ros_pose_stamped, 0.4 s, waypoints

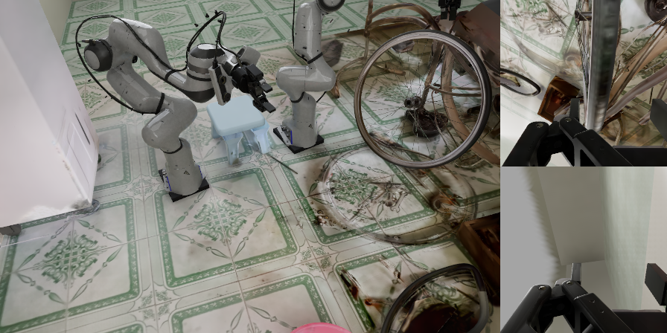R 392 -87 589, 100 4 -1, -1 15 -99, 68. L 248 774 579, 39 -23 -89, -18 93 -32, 73. Camera 1171 -513 1160, -67 30 -68, 46 89 -6
right_pose: {position: {x: 0.3924, y: -0.0867, z: 0.5892}, orientation: {x: -0.475, y: 0.528, z: -0.449, w: 0.542}}
right_gripper: {position: 0.0678}
left_pose: {position: {x: 0.2476, y: 0.7739, z: 0.5791}, orientation: {x: -0.123, y: 0.965, z: -0.144, w: 0.182}}
left_gripper: {position: 0.0726}

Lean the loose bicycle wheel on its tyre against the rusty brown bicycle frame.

right_pose: {position: {x: 0.3924, y: -0.0868, z: 0.5893}, orientation: {x: -0.475, y: 0.528, z: -0.449, w: 0.542}}
right_gripper: {position: 0.0681}
left_pose: {position: {x: 0.2470, y: 0.7698, z: 0.5798}, orientation: {x: -0.126, y: 0.961, z: -0.162, w: 0.185}}
left_gripper: {position: 0.0716}
